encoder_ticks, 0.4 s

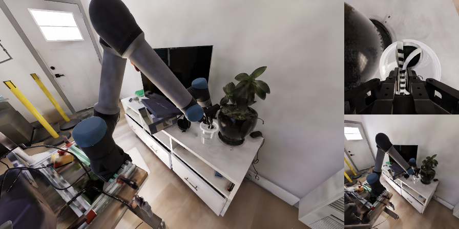R joints -231 -63 116 -162 -88 84, 487 -380 681, 23 -23 -95, -67 67 -32, 12. Camera -124 -470 1128, 72 44 -54, 48 -87 -7
-584,1332,3371,203,1046,3003,12

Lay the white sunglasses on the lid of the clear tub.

-586,1333,3371,201,1047,3001,26
